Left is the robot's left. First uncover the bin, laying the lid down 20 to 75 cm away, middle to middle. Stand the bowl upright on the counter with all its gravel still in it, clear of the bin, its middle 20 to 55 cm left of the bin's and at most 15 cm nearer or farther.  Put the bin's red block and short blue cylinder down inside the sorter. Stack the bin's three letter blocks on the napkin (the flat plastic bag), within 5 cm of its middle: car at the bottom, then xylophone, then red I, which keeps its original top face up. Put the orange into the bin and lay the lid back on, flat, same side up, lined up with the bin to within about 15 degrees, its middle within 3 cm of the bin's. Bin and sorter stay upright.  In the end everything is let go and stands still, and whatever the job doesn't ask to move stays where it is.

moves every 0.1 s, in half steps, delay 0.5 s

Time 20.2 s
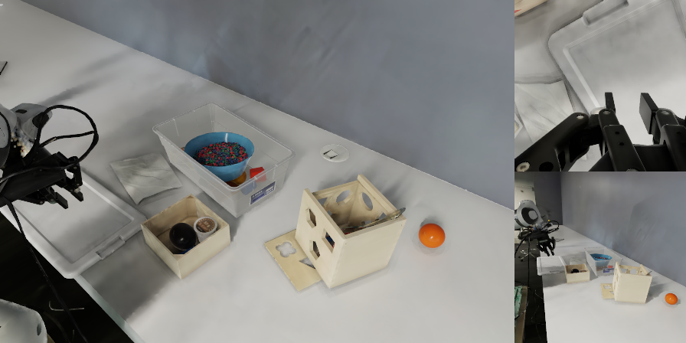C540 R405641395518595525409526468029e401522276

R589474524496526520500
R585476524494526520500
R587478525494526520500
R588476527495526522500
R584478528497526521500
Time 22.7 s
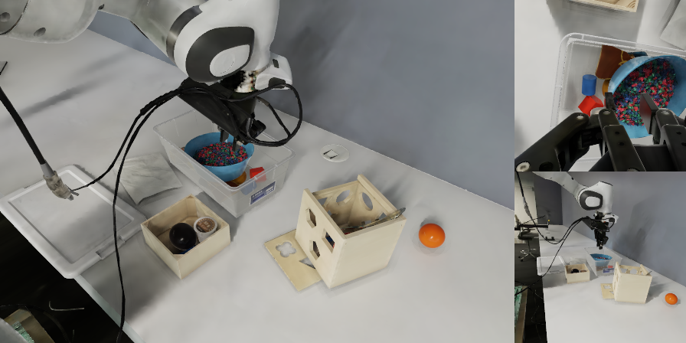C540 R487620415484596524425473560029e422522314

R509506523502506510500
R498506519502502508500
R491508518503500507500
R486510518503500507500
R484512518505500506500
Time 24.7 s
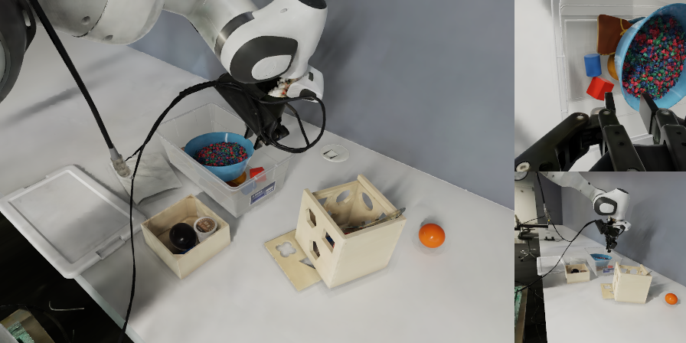C540 R496625423477594526438465570029e430527326

hold
R486522502
R474546506
R465570510500502500500
R463580511
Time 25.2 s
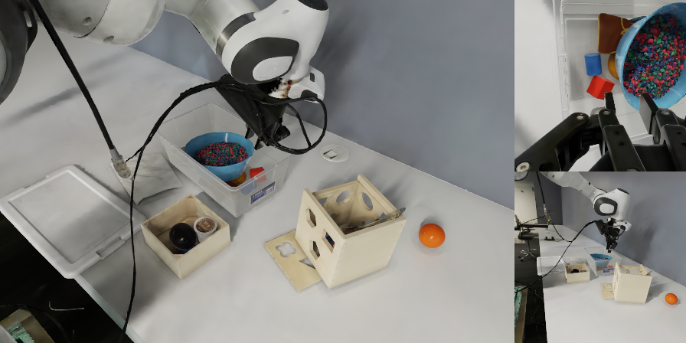C540 R496626423477594526437465570029e430527326

R471562509
R478554510
R484542512
R485536511
R487534510
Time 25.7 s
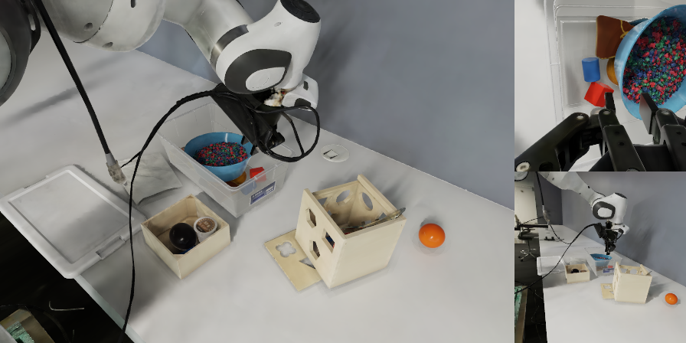C540 R492633425477593527438465570029e430528327

R489530510
R491524509
R493516508
R493514508
R493514508
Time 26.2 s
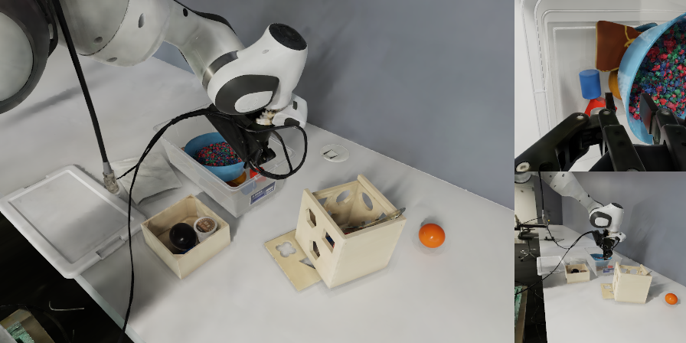C540 R489643426477594527438465570029e431530331

R494512505
R494510505
R494510505
R494508505
R494506505
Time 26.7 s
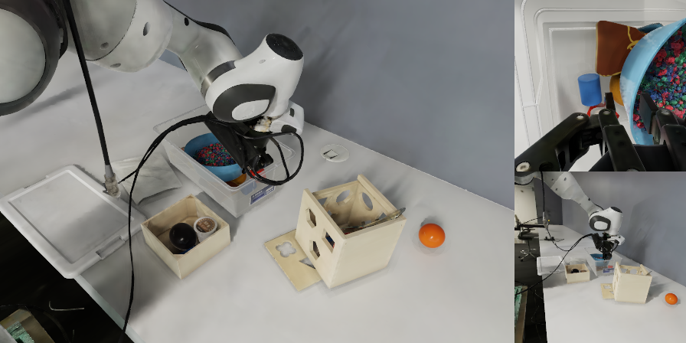C540 R488647427477594527438465570029e431530332

R495504503
R495502503
R496502502
hold
R498500501500500500470
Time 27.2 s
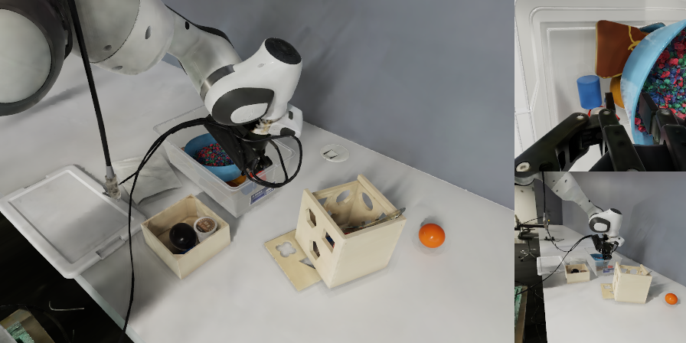C540 R488648428477594527438465570029e432531333

R500500500500500500470
R502500499500500500473
R503500496500500500484
R501500497500500500494
R501500497500500500495
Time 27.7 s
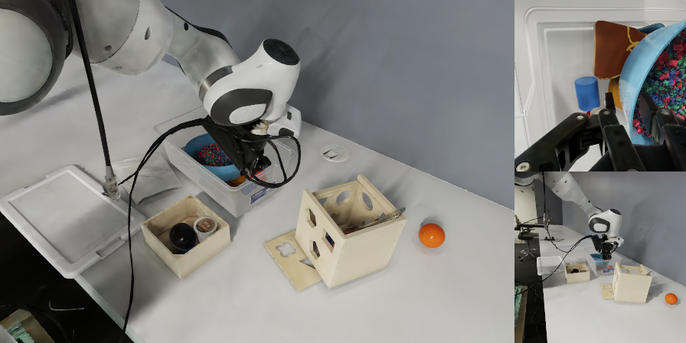C540 R487649428477593527438465570026e432531334

R501500497500500500495
R501500497500500500495
hold
hold
hold
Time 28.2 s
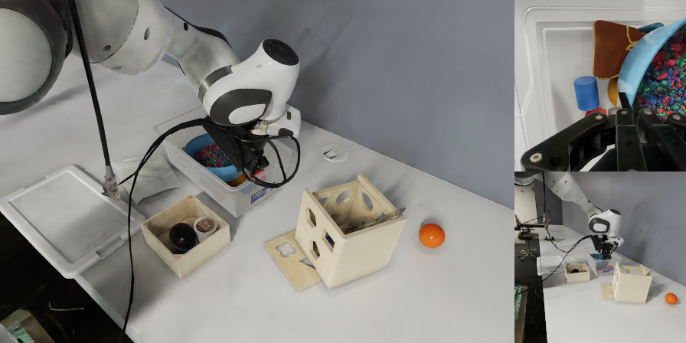C540 R487649428477593527438464570005e431531334

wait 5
R500472500
R500446500
R500420500
R498394501
R497374504
R496364506
R496364506
R496368506
R474382524
R454392542499506503495
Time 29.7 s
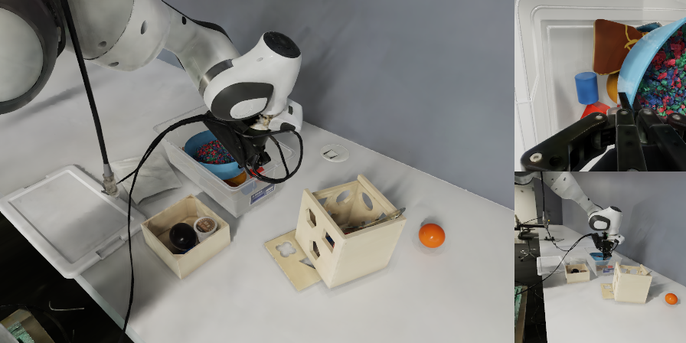C540 R488642428477594527437465569004e430529331

R433418559501506502495
R420438569
R425454562
R431464564501506497495
R436468566503506496495
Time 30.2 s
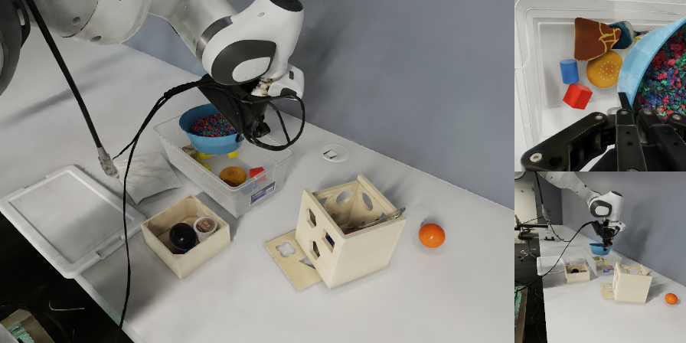C540 R486624430477593528437464568004e427526326

R446470563503508496495
R441478566503508496495
R440484569503508496495
R443486567503508496495
R441490570504508498495
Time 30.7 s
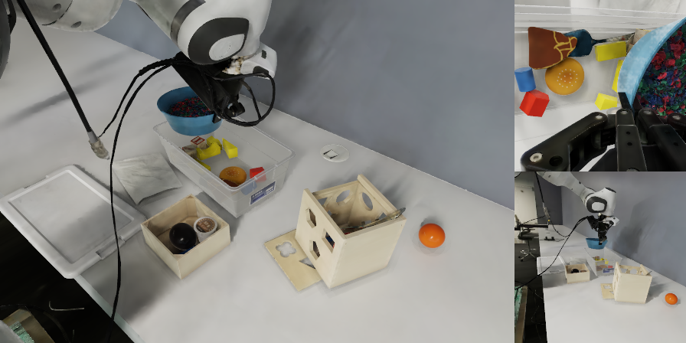C540 R472620441476593529436462567005e424526326

R440490573504508498495
R445488571504508498495
R443490576504506498495
R441490581505506497495
R447488579505508497495
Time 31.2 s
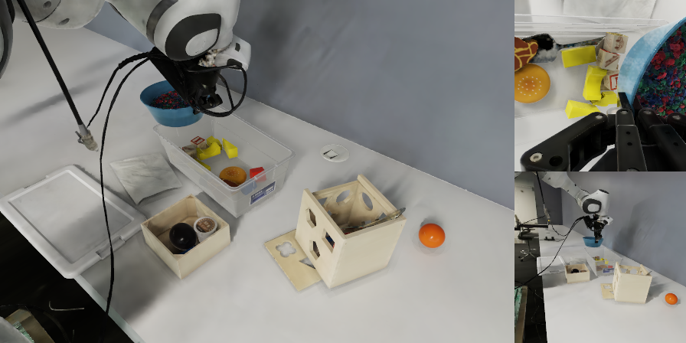C540 R459621450476592530436462567005e422526329

R441492581505508497495
R438492583504508498495
R445492579504508498495
R442494583504508500495
R439496587506508499495e483526548
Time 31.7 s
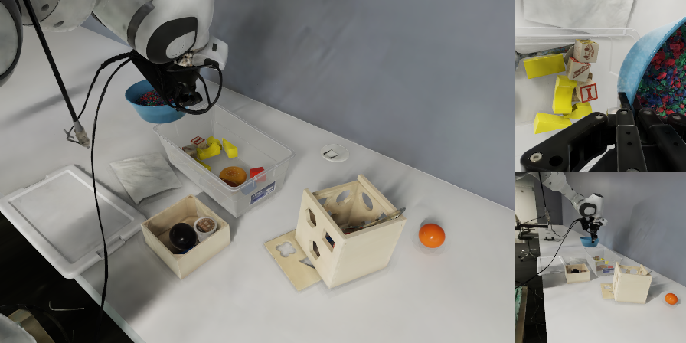C540 R447624459477592532436461566005e421528333

R446494581506508499495e482526546
R440496584506508499495
R436498588506508499495
R442498583507508501495
R443504585507508501495
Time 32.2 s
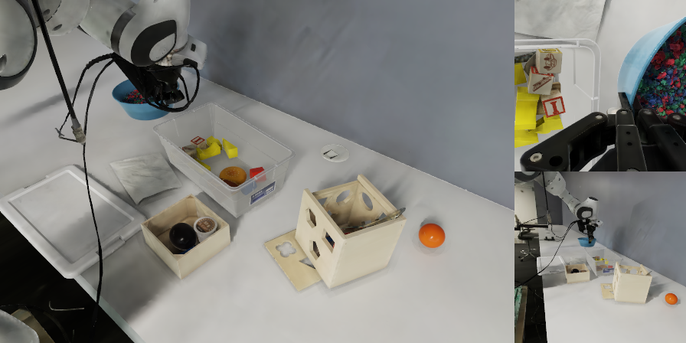C540 R436628469478592533436461566005e419531339

R445510584506508499495
R449508580506508499495
R460528570504508500495
R474542557504508500495
R487538546505508502495
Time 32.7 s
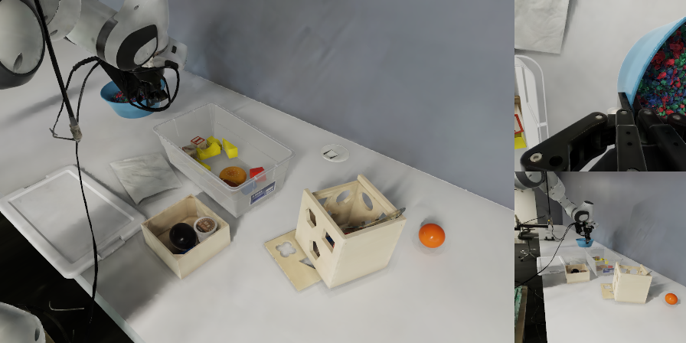C540 R424633479479591535436460565005e416536346

R494538538505508502495
R495528536505506502495
R492520535506506504495
R491506533506504504495
R490500531507504506495
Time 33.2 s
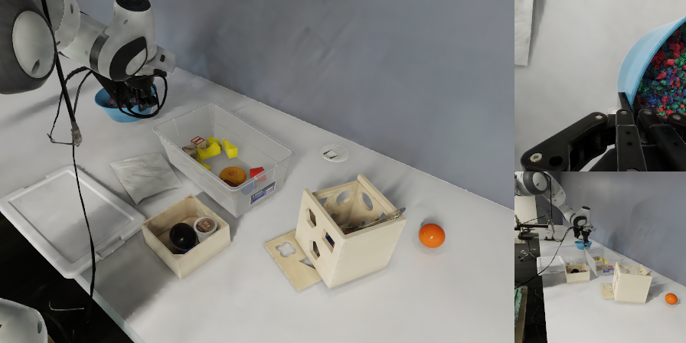C540 R417644485480591536435460565005e414541353

R490494531507504506495
R490492531507504506495
R491492528507502506495
R491496528504502505495
R492500526504502505495
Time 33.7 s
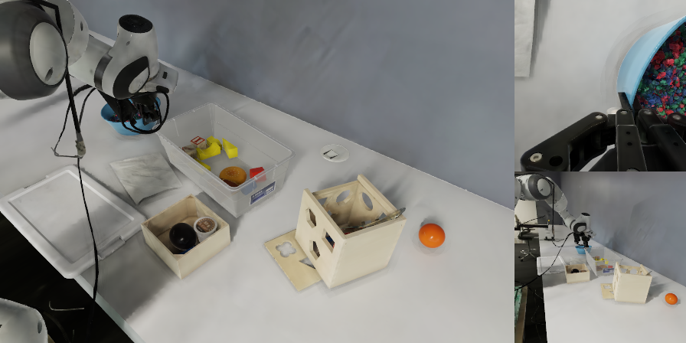C540 R417653486482592535436461566005e414545357

R492500526504502505495
R492502526504502505495
R491504524504500505495
R491504524504500505495
R490504525
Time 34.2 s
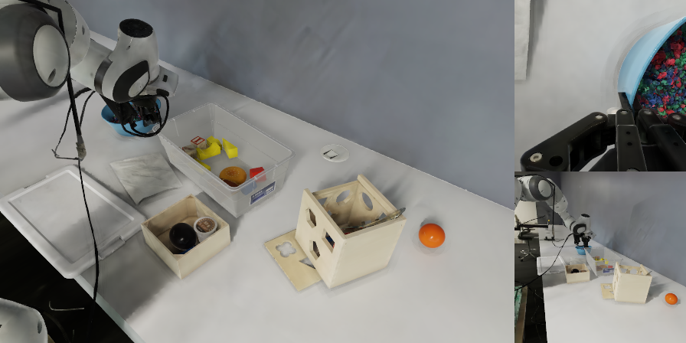C540 R417654486482591537437460567005e414546358

R489502523
R489502523
R489502523
R489502523
R492502521
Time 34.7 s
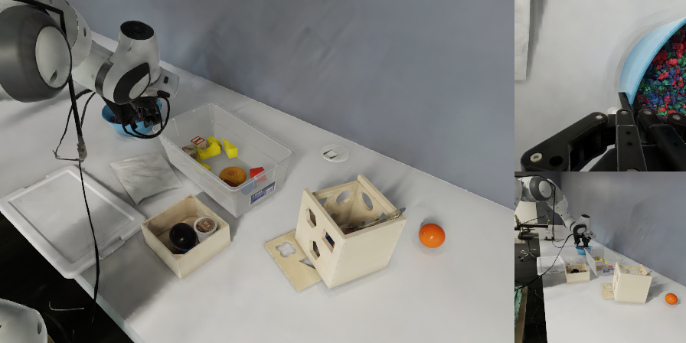C540 R418655487481591537437460566004e414546359

R494502516
R497502508
hold
hold
hold
R503500496
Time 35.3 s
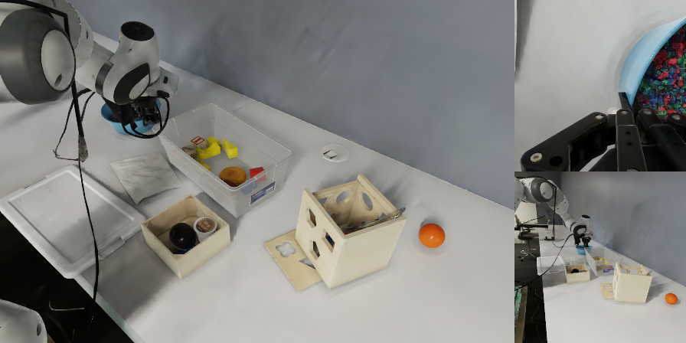C540 R416655489480590538437458566004e415547359

R503500496
R503500496
R501500497
R501500497
R503500496
R501500497
R501500497
R501500497
R500500496
R501500497
R500500496
R501500497
R500500496
R500500496
R500500496500500500525
R500500496500500500525
R500500496500500500523
R501500497500500500514
hold
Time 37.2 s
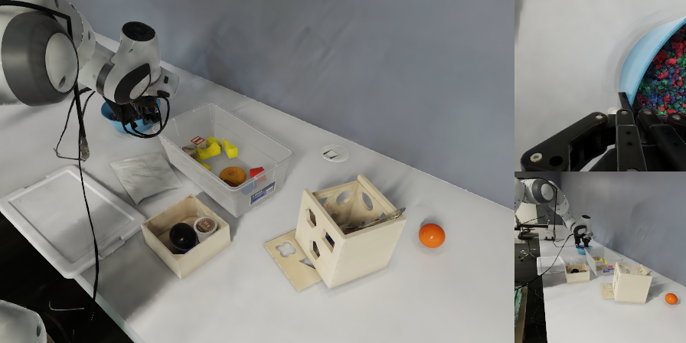C540 R416655490480590539438458566004e415548360

R500496500
R500496500
R500496500
R500496500
R500496500
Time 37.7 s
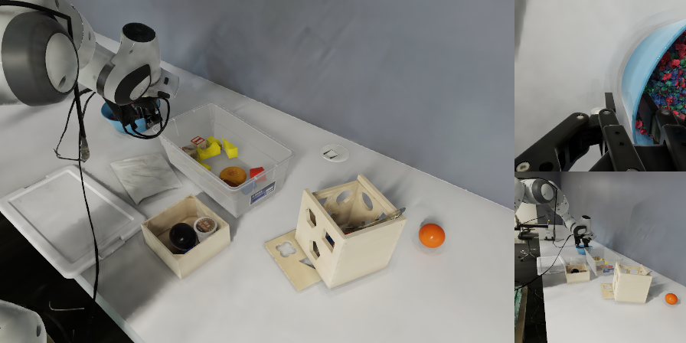C540 R416656489480590538438458566030e415548359

R500496500
R500496500
R506470488
R511444477
R516430468499490498470
R516426459496480497470
R515434453495464498473
R517444452492456497483
R520452453492450497493
R521456457493446494500
R523460460495444494500
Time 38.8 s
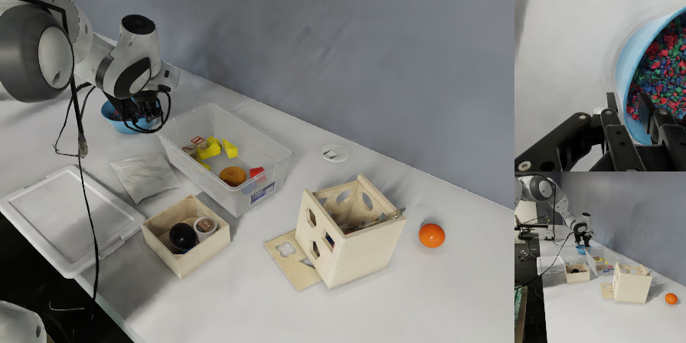C540 R418647488479589540435457563016e416544356

R528462462495444494500
R533468462495444494500
R540472463495444494500
R545480463495444494500
R547484464494444492500
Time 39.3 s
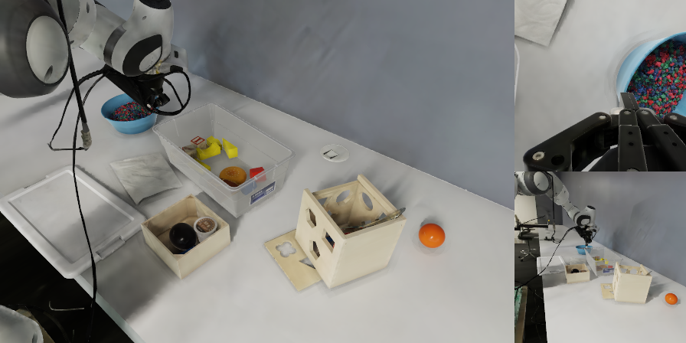C540 R423637480471591530419460542000e419540351

R550492465494446492500
R551498467494446492500
R552508471494446492500
R556516473494444492500
R557524475493444494500
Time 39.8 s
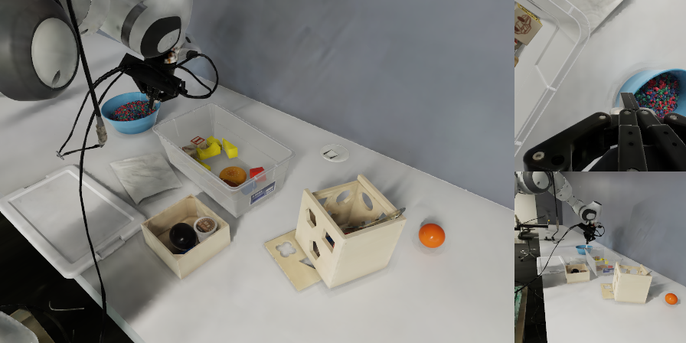C540 R429632472465592518408463512000e423539349

R558528477493446494500
R556534478495446494500
R554538479494446492500
R544546481494446492500
R537552485494446492500
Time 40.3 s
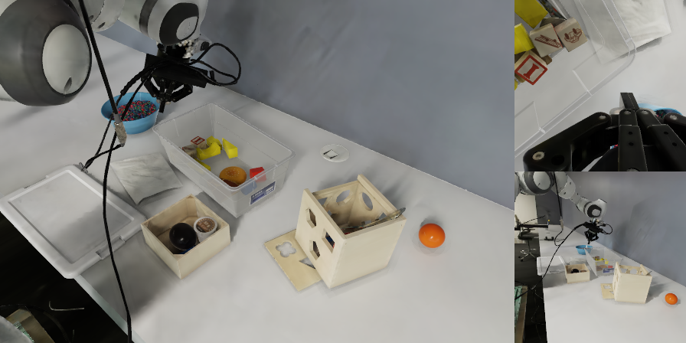C540 R437631464465594504408466480000e427540350

R521560492495460494500
R510560498496476495500
R504556500496486495500
R505550502497492495500
R507536506499496494500
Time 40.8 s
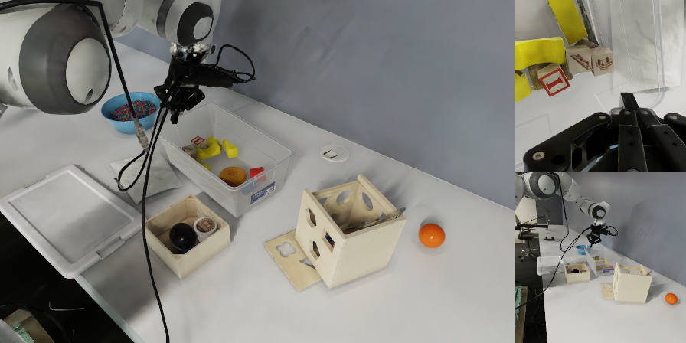C540 R445637458469595491419469451000e430544353

R507532506499498494500
R506530504499498494500
R506530504499498494500
R506534504501498493500
R506534504501500493500
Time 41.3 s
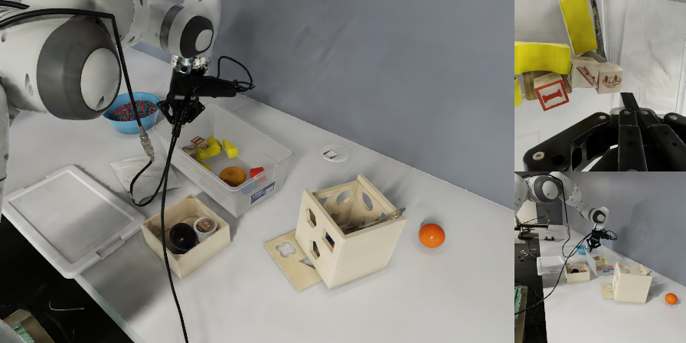C540 R444645456470594486425467443000e431547355

R506534504501500493500
R506528504
R507522506
R508516507
R508514507
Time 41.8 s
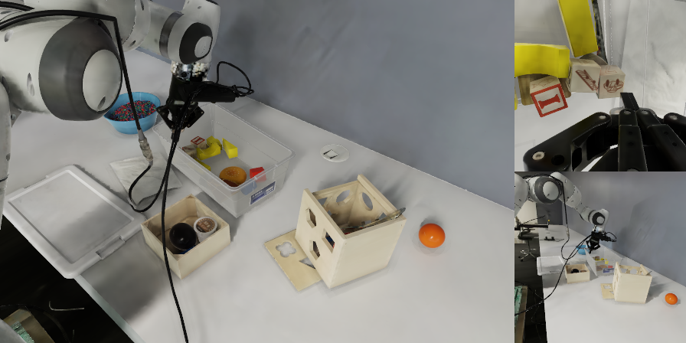C540 R443648456470594486425467443000e431548356

R510512506
R510512506
R507512506
R504510505
R502506504
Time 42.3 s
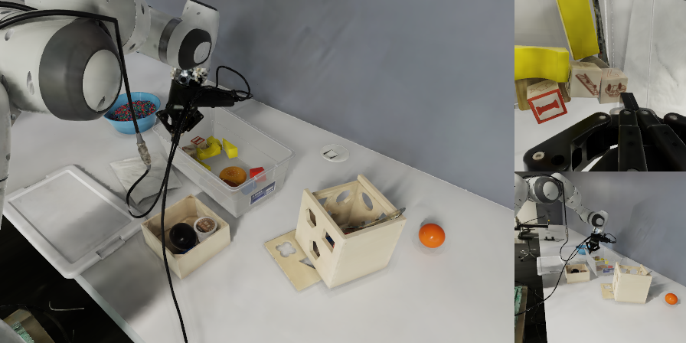C540 R443650455470594486425468443000e431548356

R502502504
hold
R502496504
R500496504
R499496503
